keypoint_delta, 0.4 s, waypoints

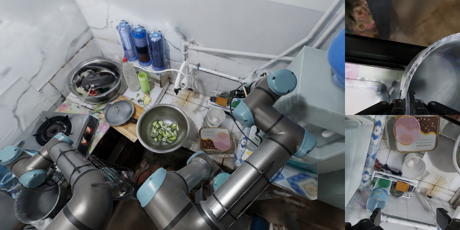R 327 651 467, 3 88 47, -100 0 7, 88. L -653 951 148, -3 99 -14, -26 -14 -95, 8. Camera 1077, -1 87 49, 100 1 0

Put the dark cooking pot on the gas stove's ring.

L501346500500501508496499492
